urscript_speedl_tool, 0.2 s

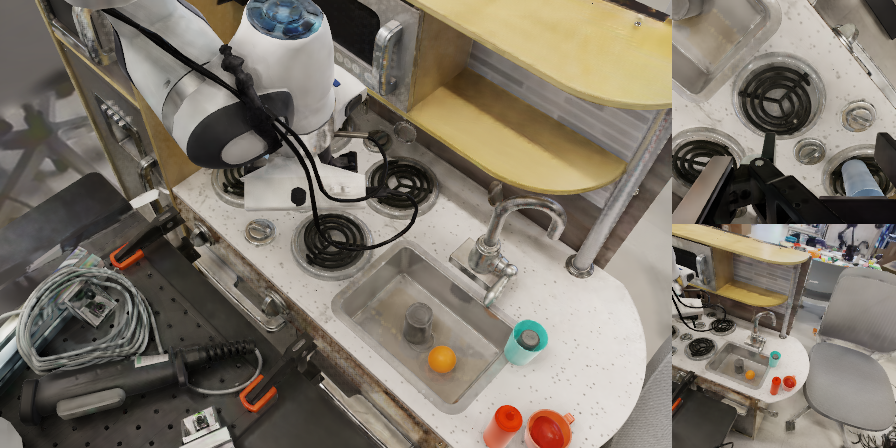R -43 685 521, 0 99 12, -100 0 -3, 73. Camera 856, 0 82 58, 100 0 0

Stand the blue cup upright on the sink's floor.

speedl(in_tool([-0.119, 0.062, 0.022, -0.03, 0.00, -0.29]), a=5)
rq_move(45)
